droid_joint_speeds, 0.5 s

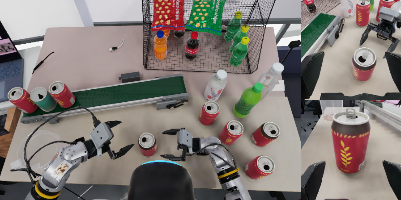R joints -18 -39 16 -6 27 13 63, 245 -12 69, 6 97 -24, 100 -6 1, 81. L joints 1 70 36 -45 -79 50 -29, 230 113 210, 53 -75 -40, -83 -55 -7, 81. Camera 10 -6 853, 47 6 -88, 4 -100 -4

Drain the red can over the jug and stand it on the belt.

[0.06, 0.05, 0.02, 0.08, -0.05, -0.11, -0.01, 0.00, 0.00, 0.00, 0.00, 0.00, 0.00, 0.00, 0.00, 0.00]
